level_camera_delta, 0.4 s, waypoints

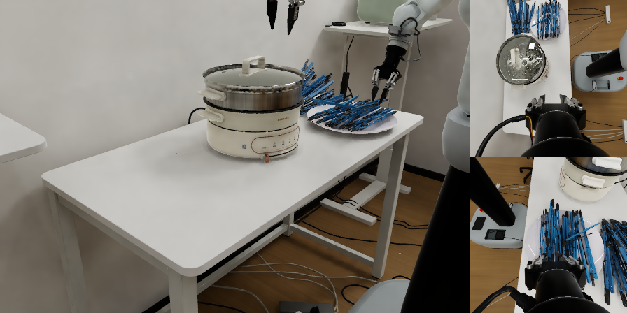R 484 402 1388, -33 89 -30, -74 -5 67, 24. L 97 105 922, -2 97 24, 74 18 -65, 43. Camera 483, 0 40 92, 100 0 0

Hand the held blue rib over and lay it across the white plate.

R503511504499500500476 L494499494501499500501
